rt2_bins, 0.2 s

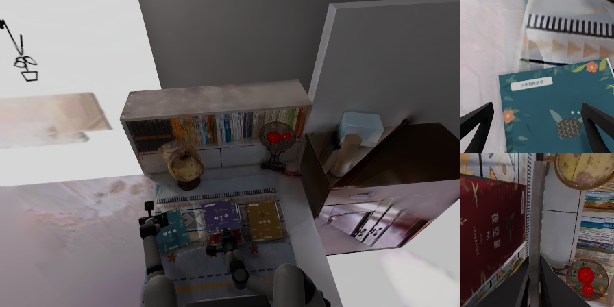R 433 -6 122, 94 19 -30, 29 6 95, 10. L 560 352 62, 66 4 -75, 11 -99 5, 90. Camera -113 -13 1204, 70 -4 -71, -8 -100 -3

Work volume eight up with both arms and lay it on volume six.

0 129 106 129 128 128 125 255 133 140 117 127 128 145 2
